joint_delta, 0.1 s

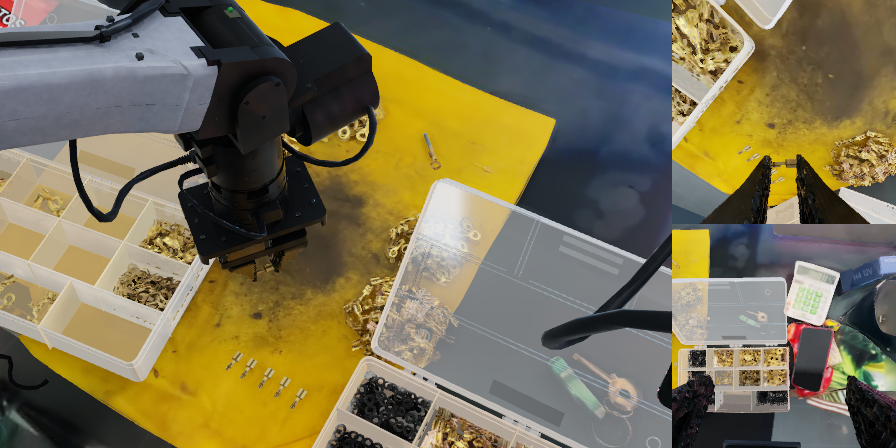R joints -14 78 99 -83 -7 -13, 281 -276 306, 47 1 -88, 1 -100 0, 94. L joints -24 106 79 -64 1 -77, 306 92 76, -1 -2 -100, 79 -61 0, 20. Camera 18 -161 739, 45 28 -85, 52 -86 -1

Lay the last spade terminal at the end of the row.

L480432400531487366496
